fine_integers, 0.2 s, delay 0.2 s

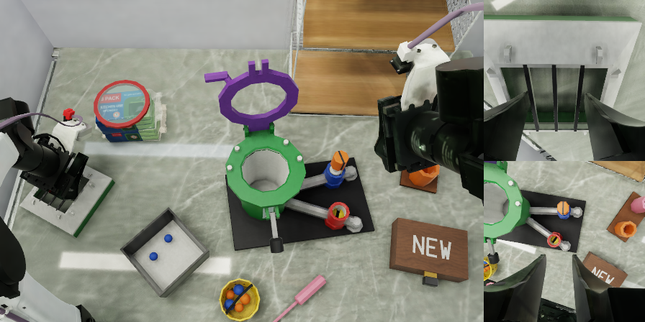R 299 -197 330, 65 24 -72, 34 -94 0, 30. L 318 431 48, 20 -10 -97, -42 -91 0, 61. Camera 6 -4 869, 43 5 -90, 5 -100 -3
29905,-19660,32989,-27565,-4814,-11111,2981,31764,43078,4797,30024,-6530,3425,6097

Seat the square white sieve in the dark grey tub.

29905,-19659,32989,-27569,-4817,-11101,2956,31759,43075,4793,30023,-6530,3423,2002
